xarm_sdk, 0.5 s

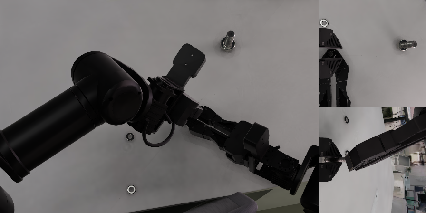R 476 -65 29, 68 68 -28, 71 -71 0, 9. L 484 -62 78, 26 -30 -92, -74 -67 1, 18. Camera 158 59 1033, 33 -6 -94, -17 -98 0
right.set_servo_cartesian([475.7, -64.6, 29.0, 179.8, -73.6, 45.0])
right.set_gripper_position(73)
left.set_servo_cartesian([483.6, -62.5, 78.1, 179.6, -23.4, -47.6])
left.set_gripper_position(144)

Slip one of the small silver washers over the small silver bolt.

right.set_servo_cartesian([475.8, -64.8, 29.0, 179.6, -73.5, 45.1])
right.set_gripper_position(0)
left.set_servo_cartesian([486.5, -63.9, 75.3, 179.9, -19.8, -48.1])
left.set_gripper_position(95)
